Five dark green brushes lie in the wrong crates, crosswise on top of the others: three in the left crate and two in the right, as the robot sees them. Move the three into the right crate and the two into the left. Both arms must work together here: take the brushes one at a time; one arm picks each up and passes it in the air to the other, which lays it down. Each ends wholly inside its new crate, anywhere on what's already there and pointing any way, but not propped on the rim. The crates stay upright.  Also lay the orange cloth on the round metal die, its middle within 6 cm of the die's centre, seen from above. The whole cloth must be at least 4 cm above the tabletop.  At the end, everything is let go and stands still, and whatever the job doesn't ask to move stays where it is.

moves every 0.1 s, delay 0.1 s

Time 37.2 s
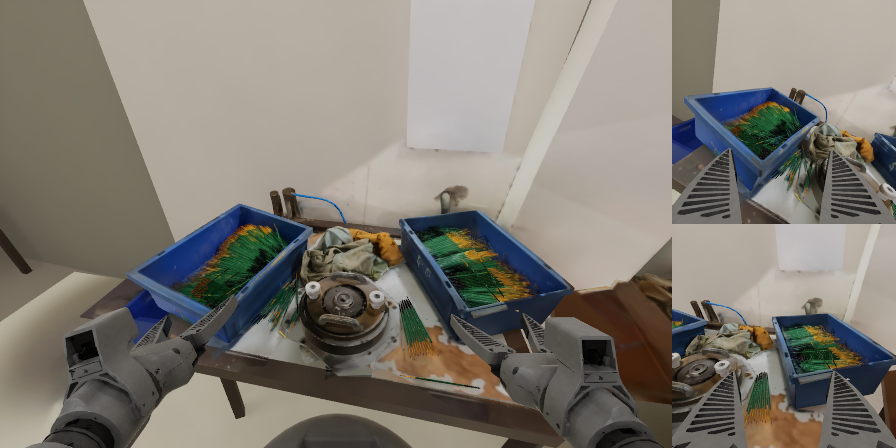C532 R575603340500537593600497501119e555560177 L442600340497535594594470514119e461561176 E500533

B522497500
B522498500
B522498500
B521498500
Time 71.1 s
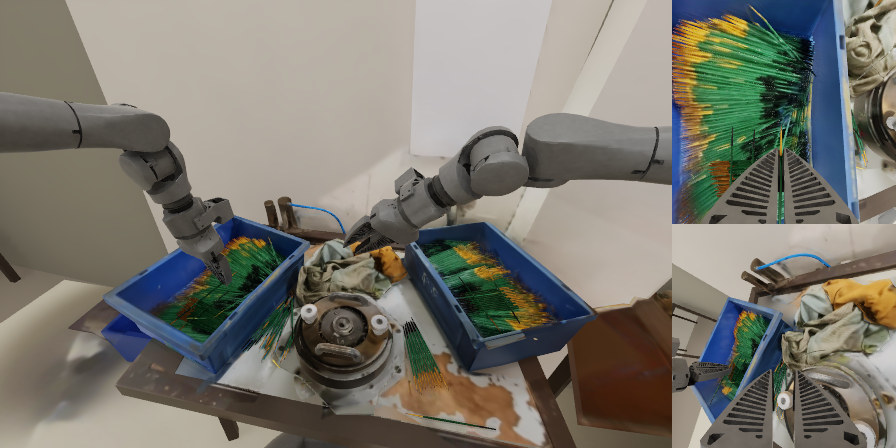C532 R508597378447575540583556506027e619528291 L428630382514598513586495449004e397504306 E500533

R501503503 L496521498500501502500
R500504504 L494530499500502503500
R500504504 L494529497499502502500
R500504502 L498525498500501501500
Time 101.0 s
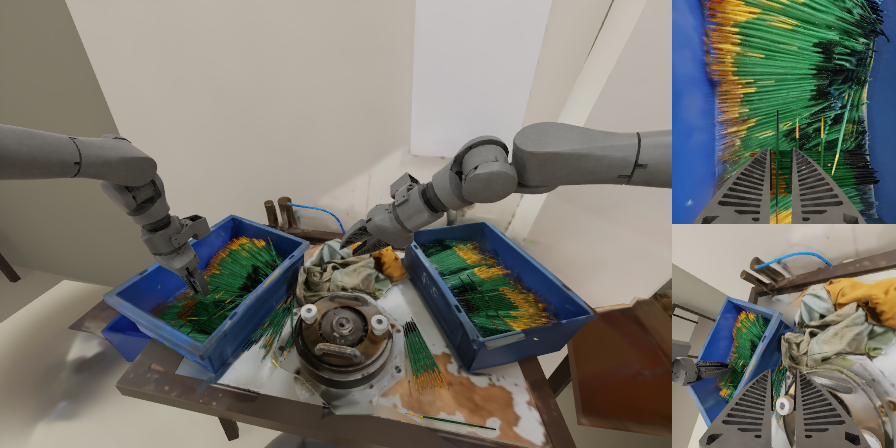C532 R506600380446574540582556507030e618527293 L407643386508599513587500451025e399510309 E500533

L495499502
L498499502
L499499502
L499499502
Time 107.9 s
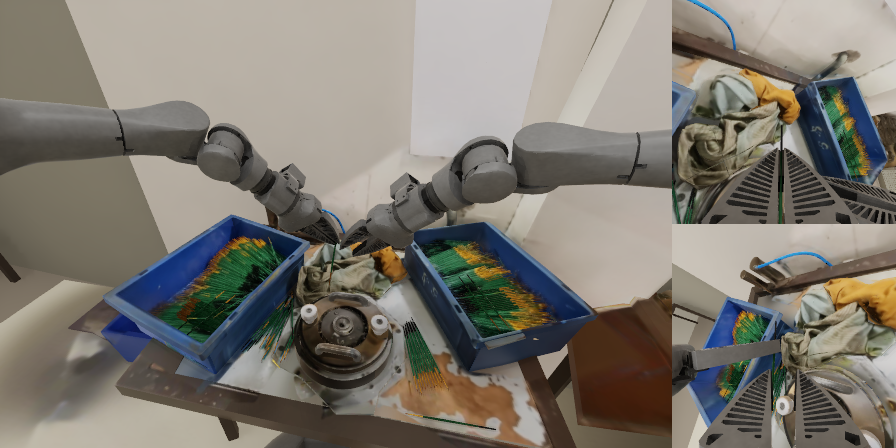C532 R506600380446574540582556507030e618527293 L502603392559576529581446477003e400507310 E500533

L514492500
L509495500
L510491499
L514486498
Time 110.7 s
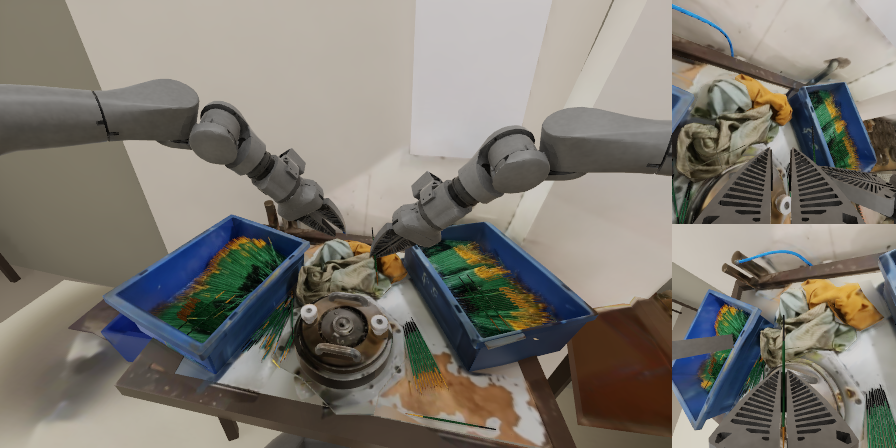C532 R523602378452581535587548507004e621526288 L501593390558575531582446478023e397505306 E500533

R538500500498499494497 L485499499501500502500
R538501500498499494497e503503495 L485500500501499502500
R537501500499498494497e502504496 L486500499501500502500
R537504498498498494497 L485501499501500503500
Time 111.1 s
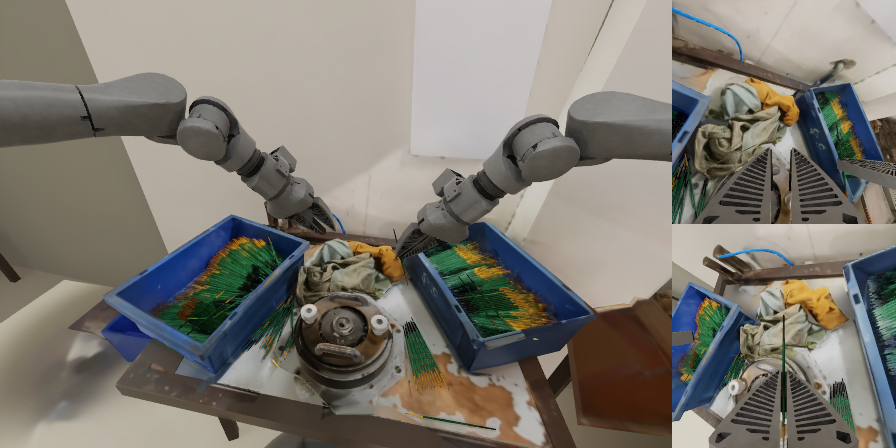C532 R538603377459585532591541508004e622525286 L495593390555577532583449478023e395504303 E500533

R537504499498499494497 L485501499
R537501501499499494497 L486501500500500502500e494505495
R537501501499499494497 L486501500500500502505
R537502500498499494497 L485506498500499502505
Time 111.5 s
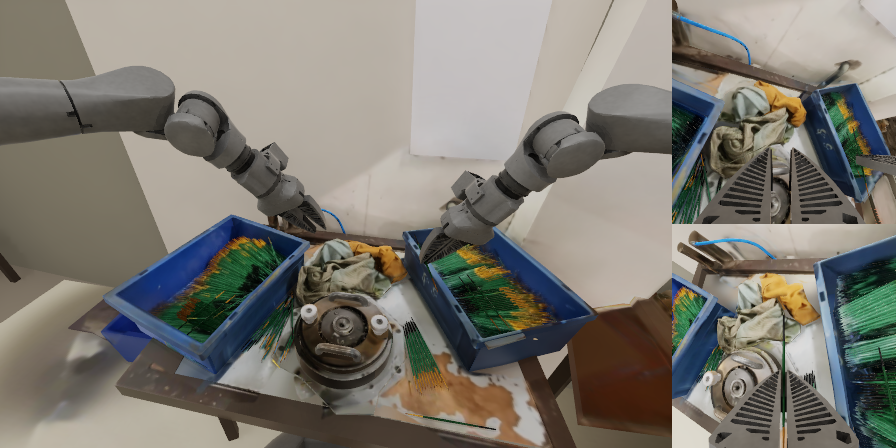C532 R553605376466590528594533509004e623526285 L489592391553578534585452477024e393504302 E500533

R537504500498499493497 L485504499500499502500
R536506499498498493497 L486503500500500502500
R535506499498498494497 L485503501501500503500
R534506499498499494497 L486502501
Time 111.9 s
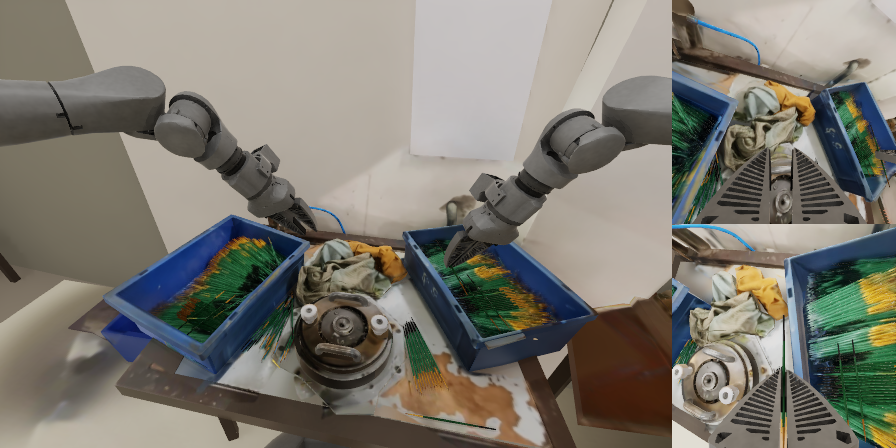C532 R569608375474593525597524510004e623525285 L483594392550580535587456478027e391505300 E500533

R534508499498499494497 L487502499500500502500
R533510499498498494497 L487502499500500502500
R532511498498499494497 L487501501501500502500
R530513499498499494497 L486502501501500502500
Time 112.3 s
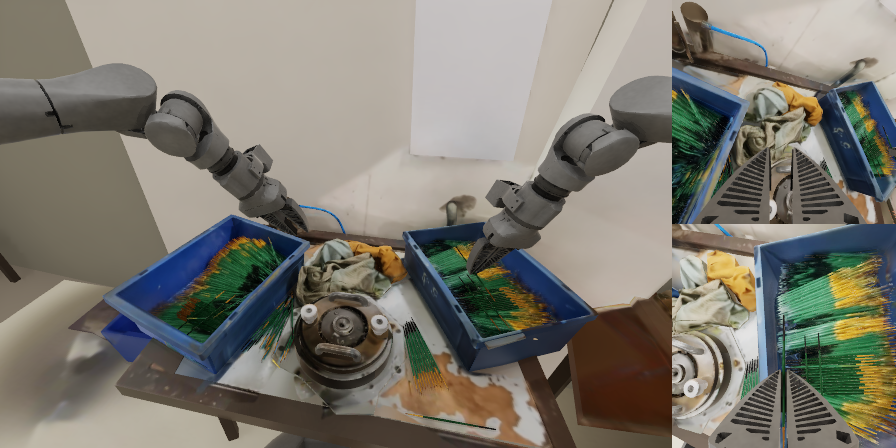C532 R583612373483596521598515511004e623525285 L478594392547581536588459478027e390505298 E500533

R530515499498499494497 L487502500500500502500
R528517499498499495497 L488502500500499502500
R524521499498499495497 L487502501501499502505
R521525499498499495497 L485502501501500503505
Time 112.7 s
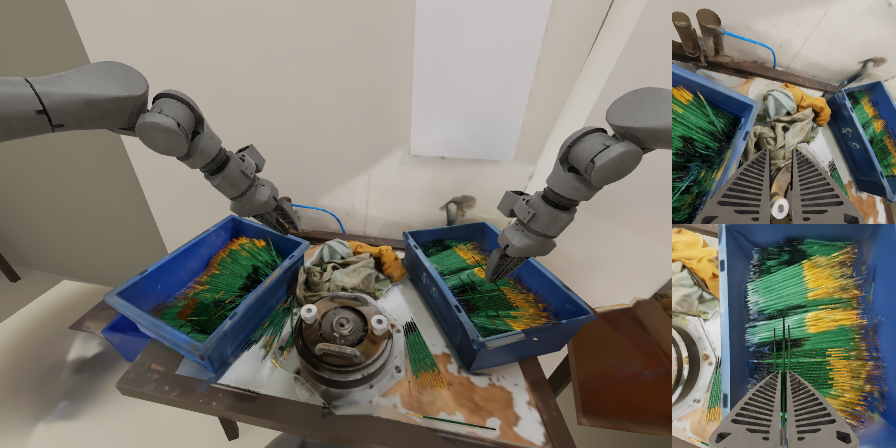C532 R596620372491598518599506512004e622527286 L472595393544582537590462478028e389505297 E500533

R514520499499499496497 L489502500
R507519501499500498497 L489502500500500501500
R505521502499500498497e497499504 L486503500501500502500
R503519501e498497504 L484503501501500503500
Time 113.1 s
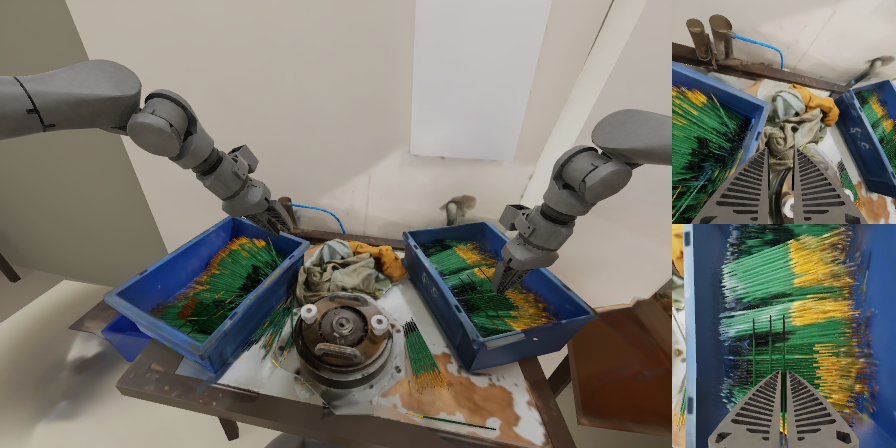C532 R602629371497599515599501513004e621529287 L466596394541583538591465478031e388505296 E500533

R499507508 L486503500
R498501508502500500514 L486502500500500502500e496505496
R499499503501500500513 L486503500501499502500
R499493503501500500511 L486508498500499502500
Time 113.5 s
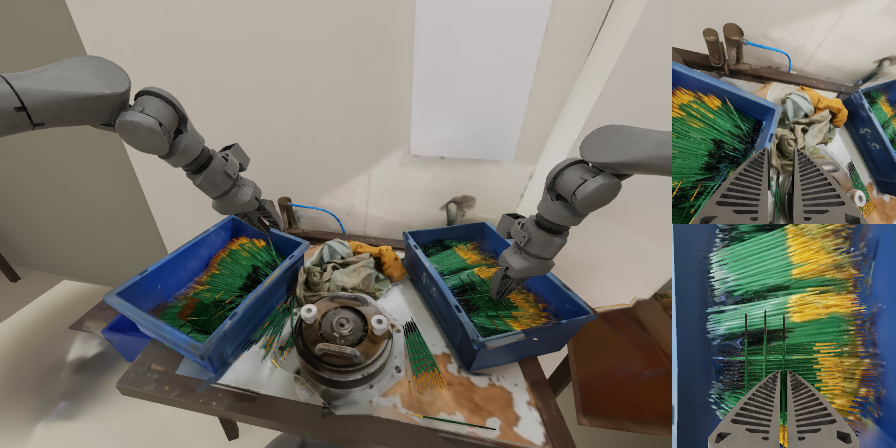C532 R603633371498599515599500513010e621529288 L460596395538584540592469477031e387505294 E500533

R498488503 L486506499500500502500
R496479506502499500506e500486501 L488503500500500502500
R495473510503498500506e500483501 L489502500500500502500
R492466520506496500512 L490502501500500502505
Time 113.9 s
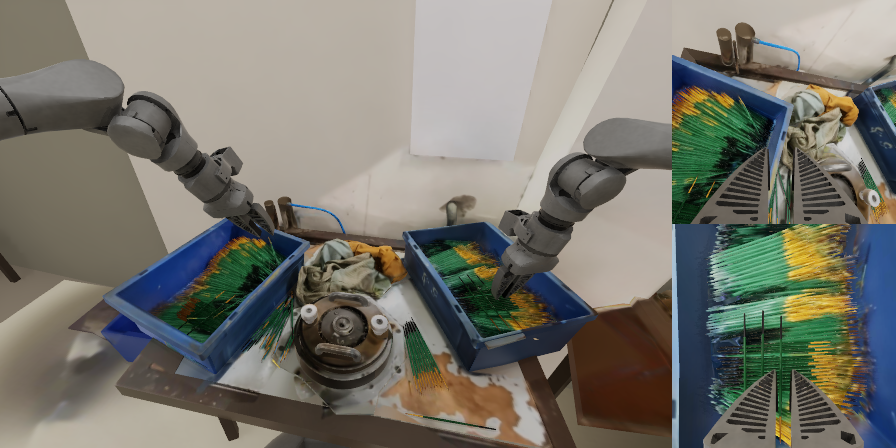C532 R604629372500599516599498513018e621526288 L455598395534585540594472478031e386506293 E500533

R492470520506496500510 L492501501500500501505
R494475517505496500506 L495501500
R496484511503497501500 L498500499
R496488509503498500513 L498500499501500500500
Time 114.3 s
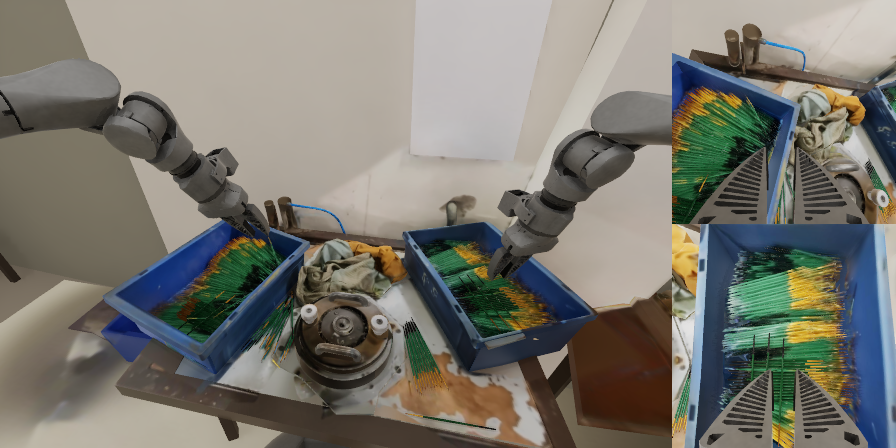C532 R603619378499597522598497518028e621522288 L451599396533585541594474478035e386506293 E500533

R496488510503498500513 L498500499
R495487512504498500507e500488499 L499500500
R496488511504498500500e500487499 L500500501500500500500
R495485513504498501500
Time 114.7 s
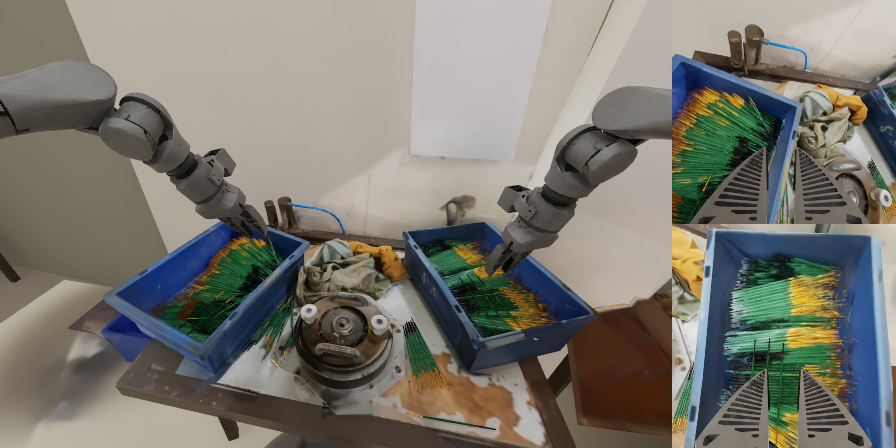C532 R602617380499597525598496520040e621521288 L450599396532585541594475478035e385506292 E500533

R496488511503498501500 L500500500
R498493507
R498493507502499500500
R498492508 L501500499
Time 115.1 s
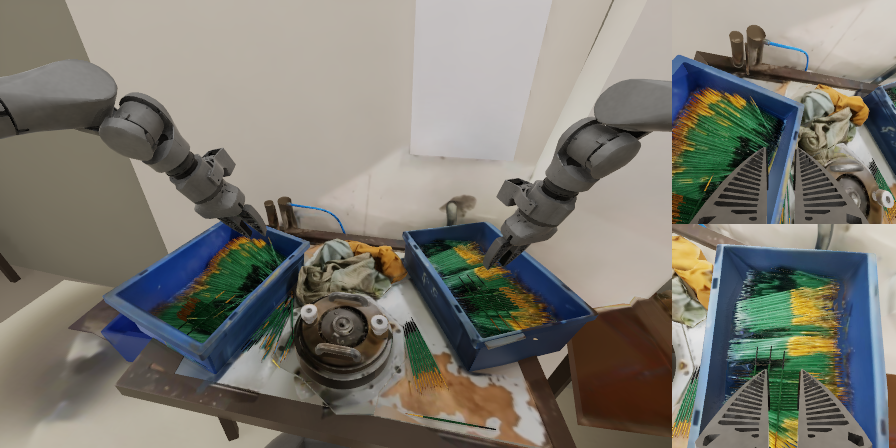C532 R602614383498596527597495522040e621518288 L449599396532585541594475478035e385506292 E500533

R496492507502499500500e500491499 L500500499
R497493506e500491499
R496493506
R494495504
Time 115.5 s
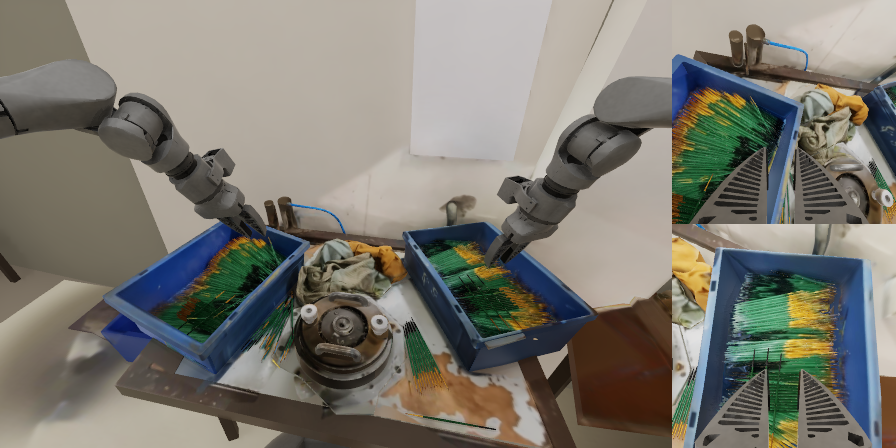C532 R603613384499596529597494523040e621517288 L449599396532585541594475478035e385506292 E500533

R496498502
R496498502
R496498501
R497499501
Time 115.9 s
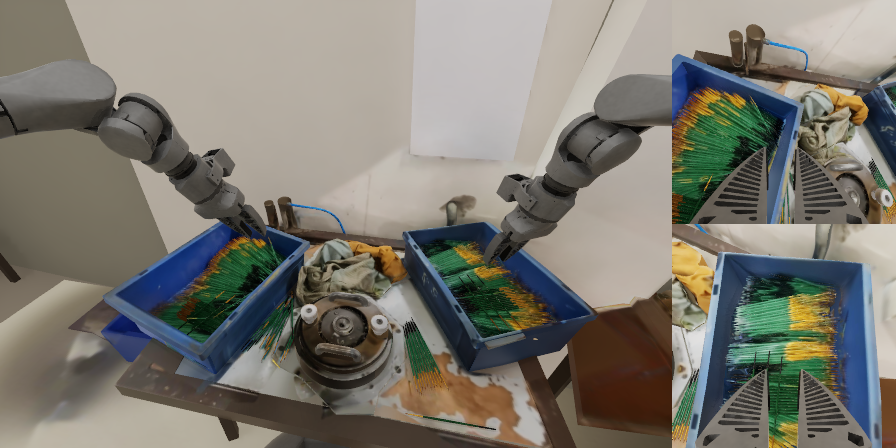C532 R602612385499596529597494523040e621516288 L449599396532585541594475478035e385506292 E500533

hold
hold
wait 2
R492500504501496499505
R483501509501493498505
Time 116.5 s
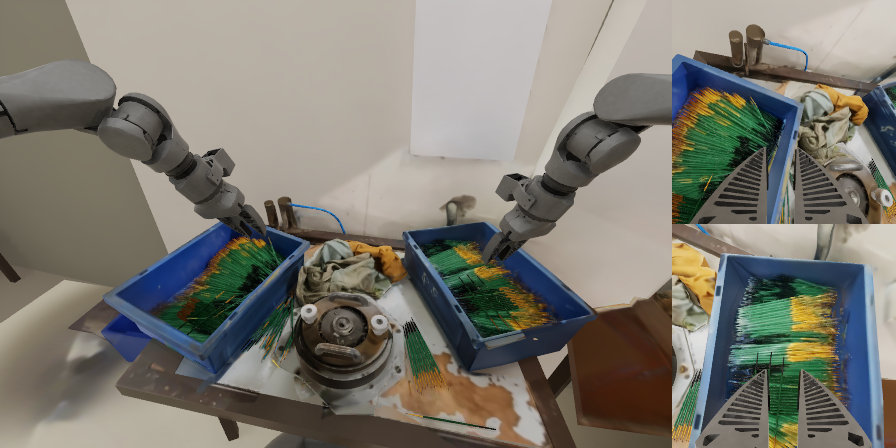C532 R601612385498596529597494524041e621516288 L449599396532585541594475478035e385506292 E500533

R474501514502489497511
R469501518503486497509
R472501515502488497505
R472502515502488497509
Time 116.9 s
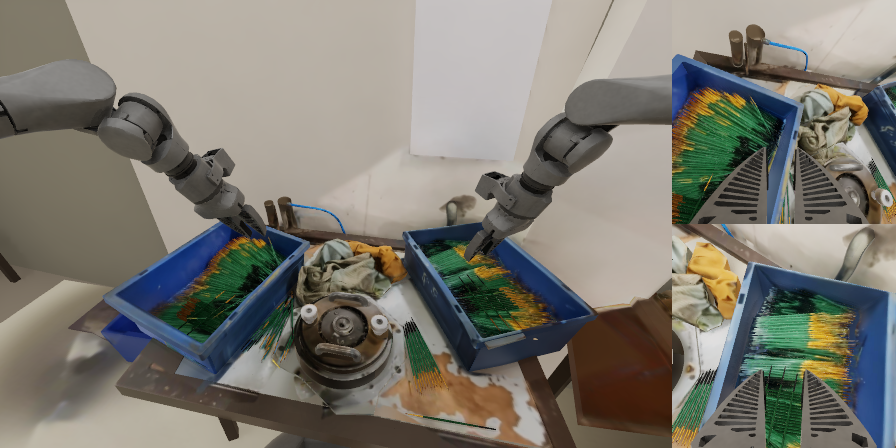C532 R591612390497595531592491537051e618515293 L449599396532585541594475478035e385506292 E500533

R470502518503486496509
R473502515503488497505
R471502515503488498509
R469503518503487497508
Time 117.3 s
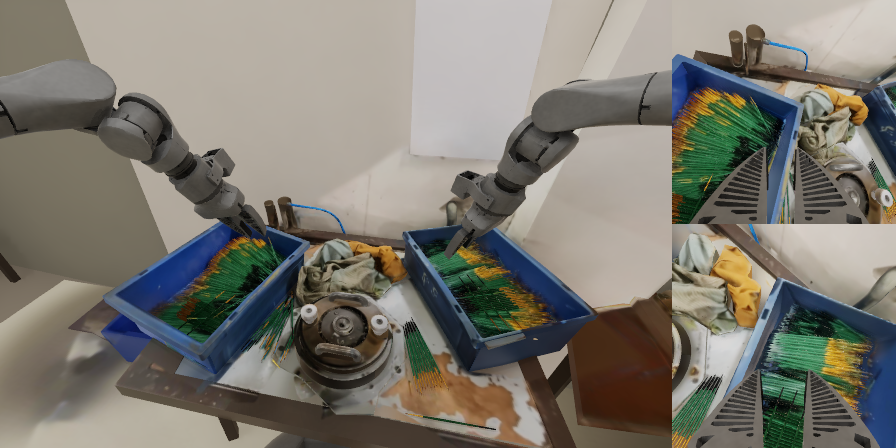C532 R581613396495594534584486552060e613514298 L449599396532585541594475478035e385506292 E500533

R472503515502488497505
R474504516503488498509
R471504519504487498509
R475505515503489498505
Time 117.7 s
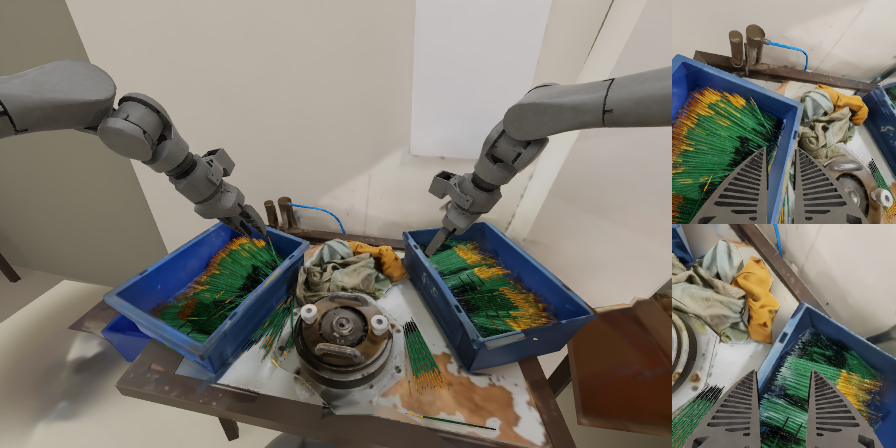C532 R569614403492593536573481565071e609514303 L449599396532585541594475478035e385506292 E500533

R476507515503488498509
R474509518504487497509
R478508514503489498505
R477510514503489498509
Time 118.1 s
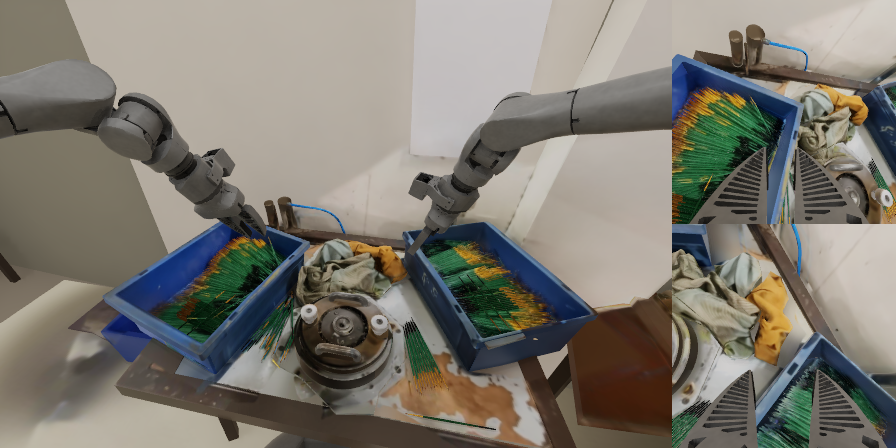C532 R559616410488591539561476575080e604515308 L449599396532585541594475478035e385506292 E500533

R475513518503487498509
R478512513502489498505e490514509
R481514514503489499509e491518508
R480518515503488499509
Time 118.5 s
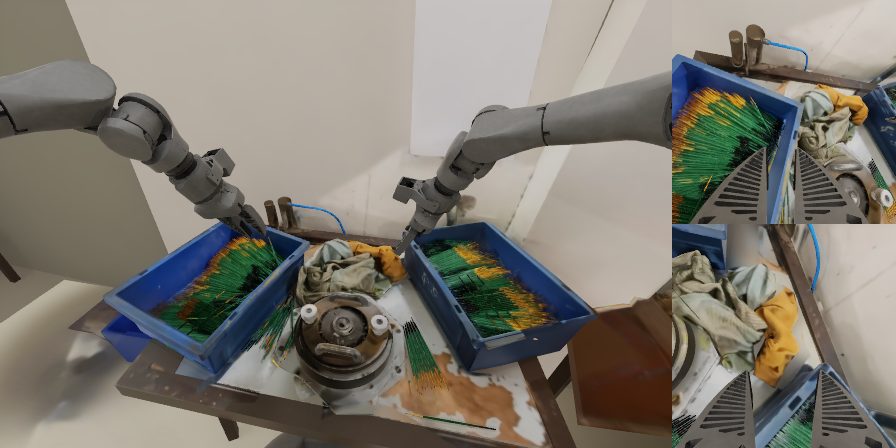C532 R550620416483590541547471583090e599518312 L449599396532585541594475478035e385506292 E500533

R481517514503489499505
R487516511502491499508
R492516509502493499508
R495515507502495499505
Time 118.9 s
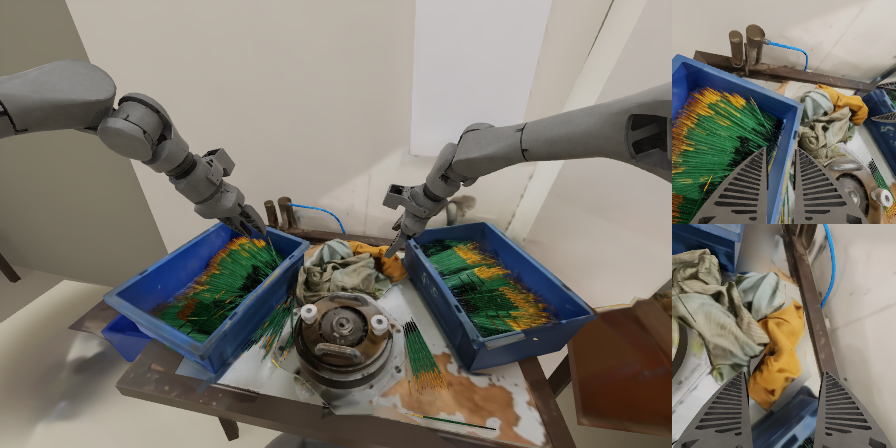C532 R543626422478588541535468588100e596524314 L449599396532585541594475478035e385506292 E500533

R496512505501496499500
R498510504501496499500
R498508504501497500500
R499508503501498500500
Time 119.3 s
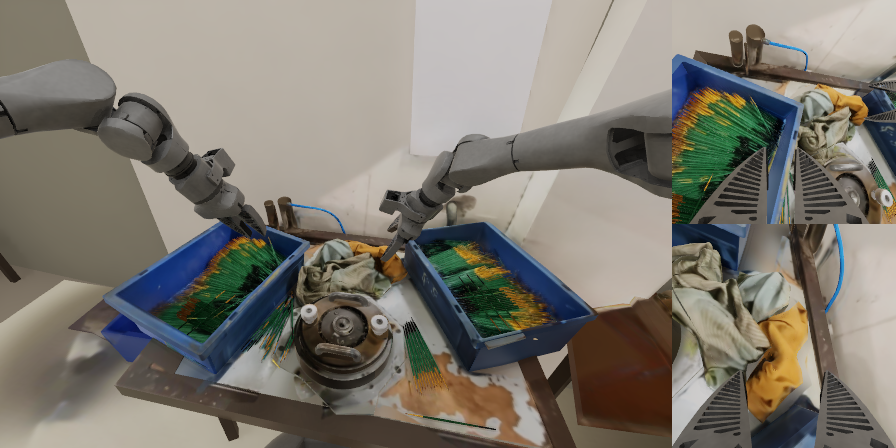C532 R541630424476588542530466589102e594527315 L449599396532585541594475478035e385506292 E500533

R499507503501498499500
R499506504501498499500
R499506504501497499500
R500505502
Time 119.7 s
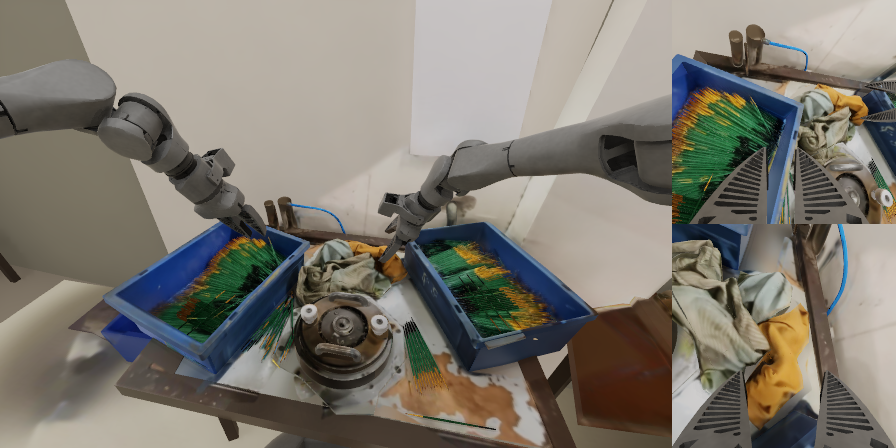C532 R540632425475587542527465590102e593529316 L449599396532585541594475478035e385506292 E500533

R501504501
R502502501
R502502501
R502502501
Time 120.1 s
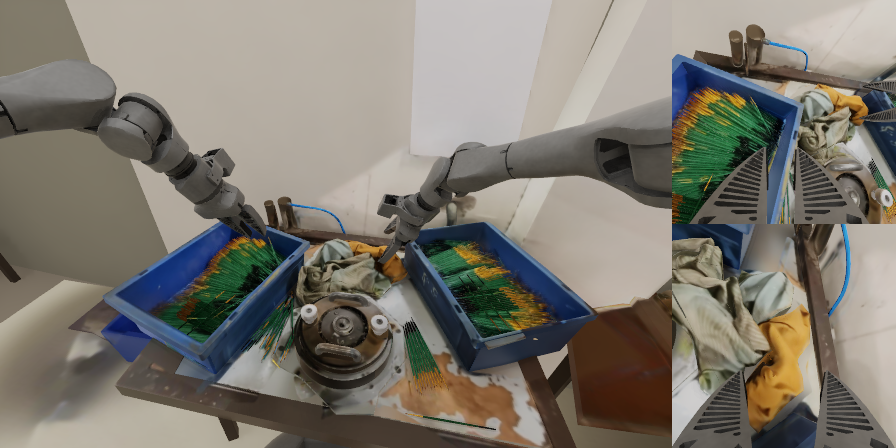C532 R539632425474587542526465590102e592530316 L449599396532585541594475478035e385506292 E500533

R502502500
hold
hold
R498507502500499501500
R495514504500497503500
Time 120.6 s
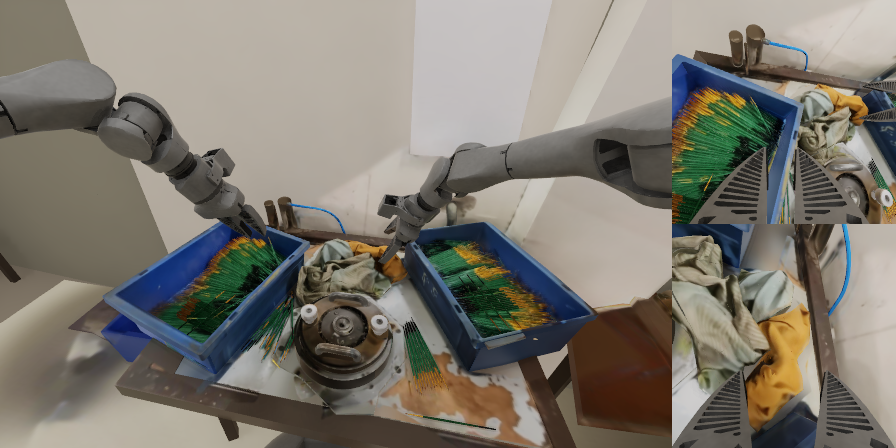C532 R540633426474587542526464590102e592531316 L449599396532585541594475478035e385506292 E500533

R489523508500496504496
R485529511501496504500
R488520506501498502500
R490518504500499502500
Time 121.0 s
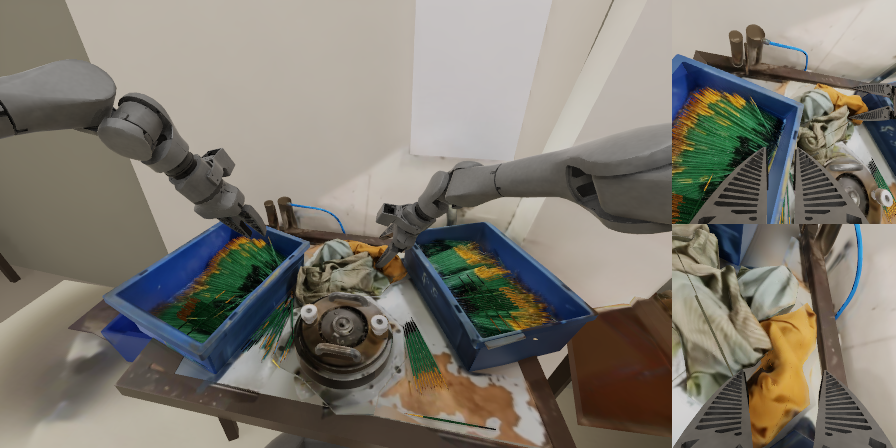C532 R537642429469586541523465591098e587539317 L449599396532585541594475478035e385506292 E500533

R489519509500499502500
R489521508
R489520504
R491515501
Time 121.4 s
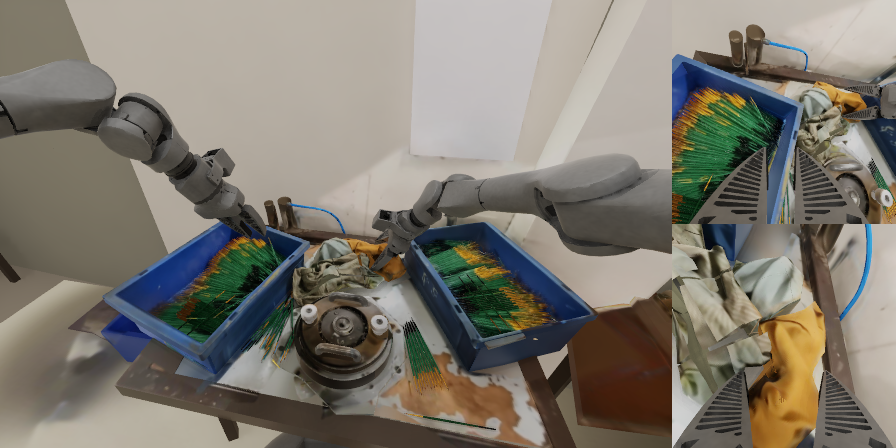C532 R534648433467585542523464591098e580547318 L449599396532585541594475478035e385506292 E500533

R493512499
R495506498500499501462
R496503497499499500462
R498503497499499500460e498504499
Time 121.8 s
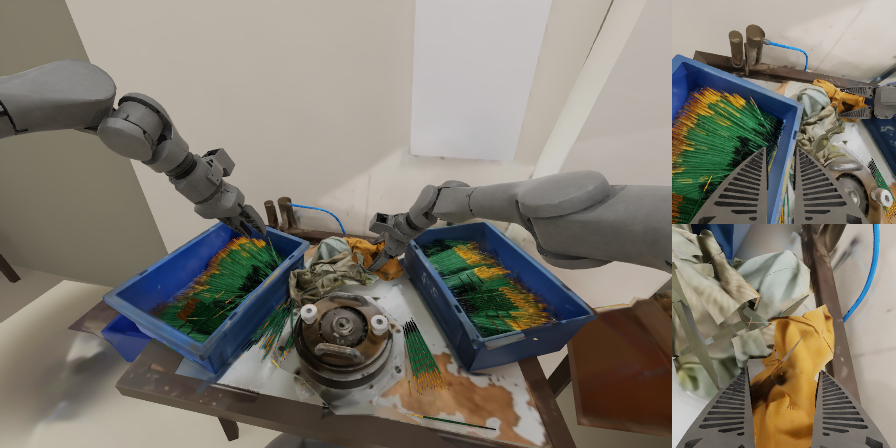C532 R532650434467584542523464591089e575552317 L449599396532585541594475478035e385506292 E500533

R499503497499500500460
R500503497499500500460
R500503497
R500503497
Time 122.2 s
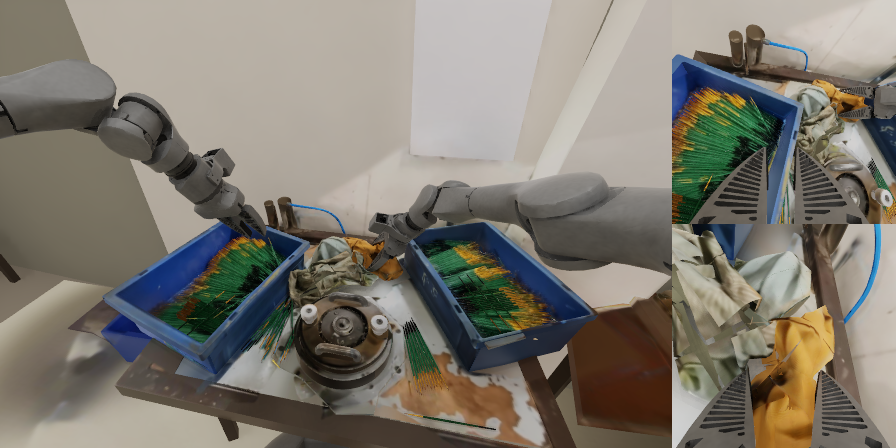C532 R532650434466584542522464591088e575552317 L449599396532585541594475478035e385506292 E500533

R500496497499505500490
R501489498499510500490
R502476498499516500490
R503467501500519500460
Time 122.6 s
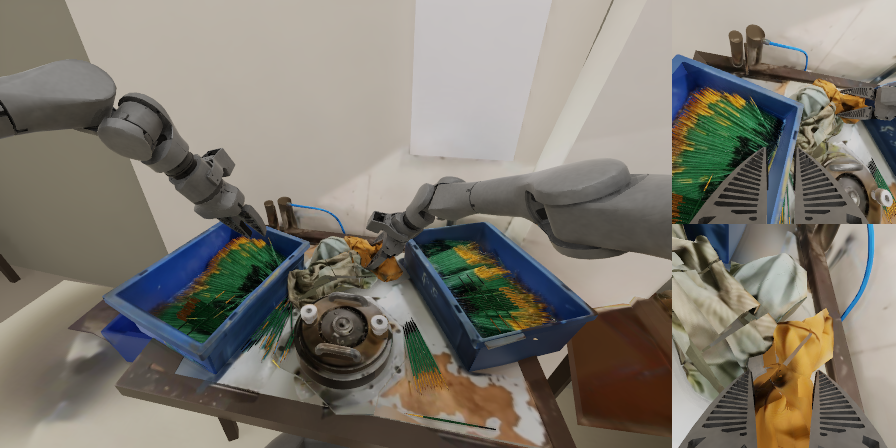C532 R532648433470585544530465589071e579547318 L449599396532585541594475478035e385506292 E500533

R503454500500519500460
R502446499500518500460
R502440496500517500470e506477502
R504441491500517500471e504482501
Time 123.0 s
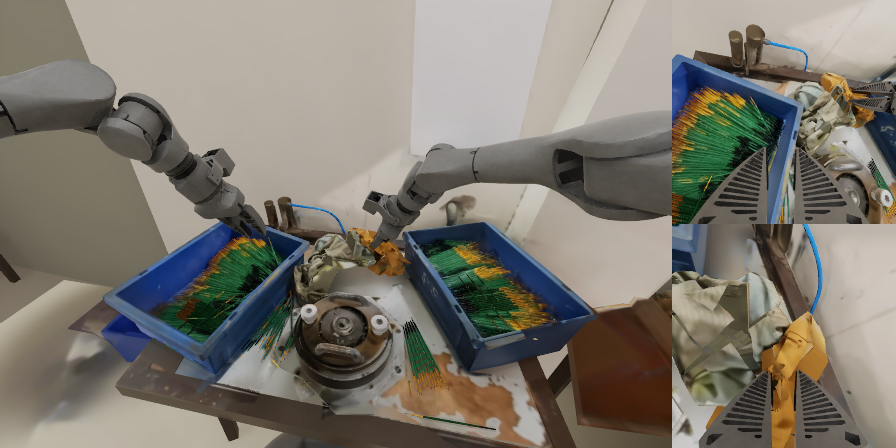C532 R532630433483585550552465578030e583535319 L449599396532585541594475478035e385506292 E500533

R507469491499510500471
R504490496500503499471
R501497499
R499498499
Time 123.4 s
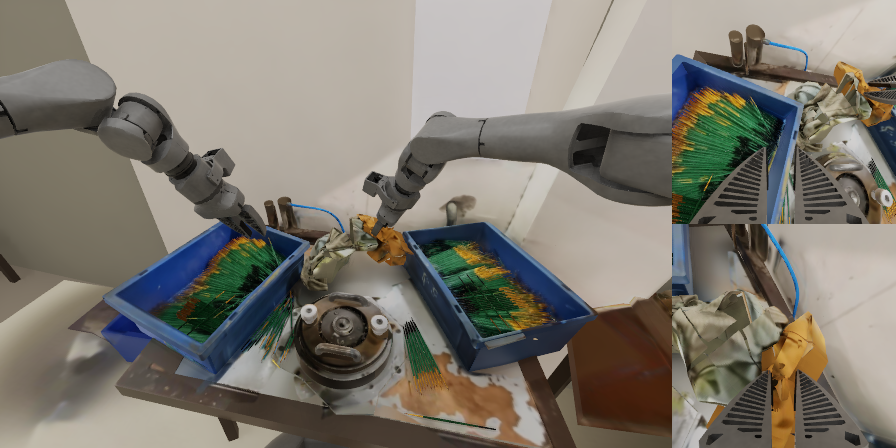C532 R534619431489585552560464571030e584531320 L449599396532585541594475478035e385506292 E500533

R498498499
R498498499
R499498500
hold
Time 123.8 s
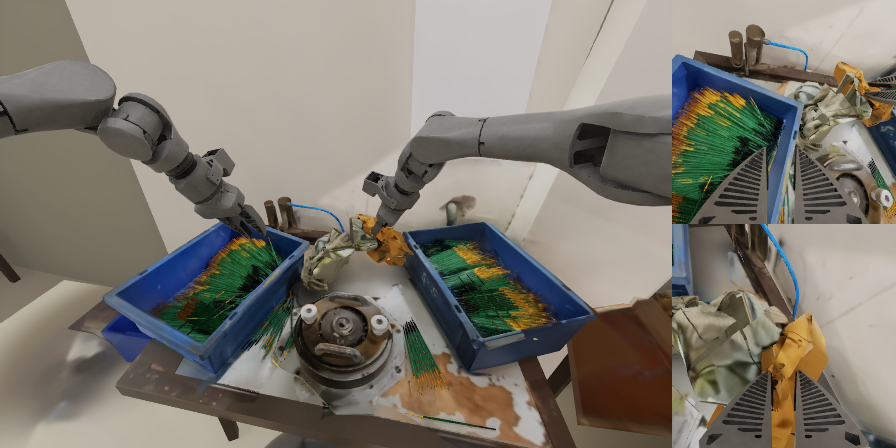C532 R533619430489585552561464571030e584531320 L449599396532585541594475478035e385506292 E500533

R500491494499501501490
R502483488499503502490
R503472479500505503490
R503466471499507503490
